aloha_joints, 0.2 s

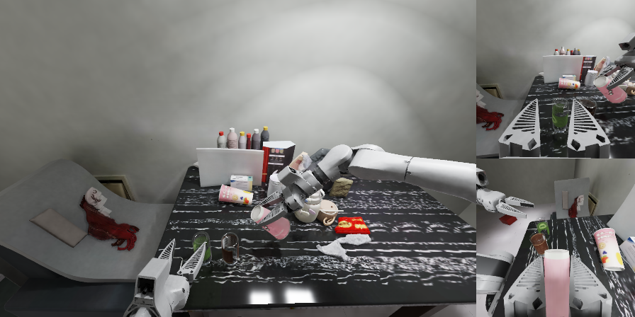R joints 19 -63 -88 -97 45 -14 56, 478 -62 151, -6 72 -69, 100 1 -8, 66. L joints 123 6 5 -149 3 6 1, 346 173 171, 93 -10 -34, -11 -99 0, 84. Base. Camera 46 26 676, 84 0 -54, 0 -100 0
[2.143, 0.098, 0.084, -2.600, 0.046, 0.106, 0.021, 0.70, 0.338, -1.096, -1.536, -1.692, 0.779, -0.243, 0.986, 0.55, 0.000, 0.000, 0.000]

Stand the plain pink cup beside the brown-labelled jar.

[2.143, 0.098, 0.084, -2.600, 0.046, 0.106, 0.021, 0.71, 0.197, -1.186, -1.521, -1.650, 0.904, 0.041, 0.990, 0.53, 0.000, 0.000, 0.000]
